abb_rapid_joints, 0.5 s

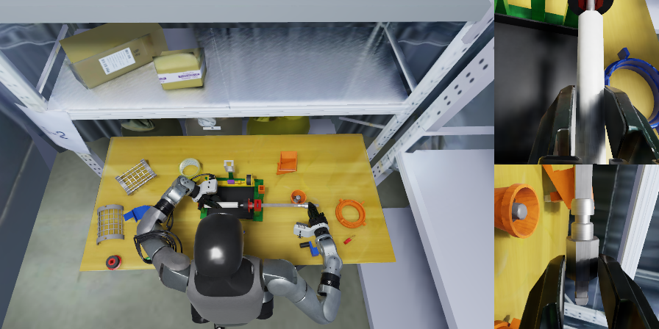R joints 19 -41 -28 -12 -44 -29 10, 256 -295 134, 94 18 -29, 27 9 96, 22. L joints -67 53 -51 13 -39 28 -74, 273 47 102, -21 -77 -60, -96 7 26, 21. Camera -82 -38 1116, 46 -2 -89, 0 -100 2
T_ROB_R: MoveAbsJ [18.5,-41.4,-28.1,-11.9,-43.9,-28.6,9.8], vmax, fine, tool0;
T_ROB_R: g_MoveTo 21.9;
T_ROB_L: MoveAbsJ [-66.8,52.6,-50.7,13.5,-38.9,28.1,-73.8], vmax, fine, tool0;
T_ROB_L: g_MoveTo 21.0;

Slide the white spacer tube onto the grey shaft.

T_ROB_R: MoveAbsJ [18.7,-39.4,-26.8,-15.5,-45.2,-26.1,11.2], vmax, fine, tool0;
T_ROB_R: g_MoveTo 0.0;
T_ROB_L: MoveAbsJ [-68.3,50.3,-51.5,11.9,-39.4,31.6,-71.0], vmax, fine, tool0;
T_ROB_L: g_MoveTo 17.6;
